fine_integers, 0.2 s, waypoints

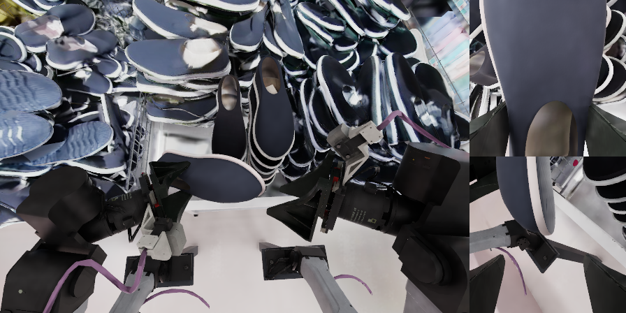R 158 -100 409, 42 84 -35, 61 -54 -58, 69. L 214 72 369, 36 -89 -27, -68 -6 -73, 57. Camera 109 -5 764, 35 -4 -94, -5 -100 3
15833,-9983,40917,-19874,-4493,-8909,6937,21381,7240,36901,12360,-20048,17645,5716

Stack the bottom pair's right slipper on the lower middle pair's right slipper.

16072,-9055,39999,-19932,-4856,-8872,6974,21676,6569,33693,12533,-19799,16558,4182
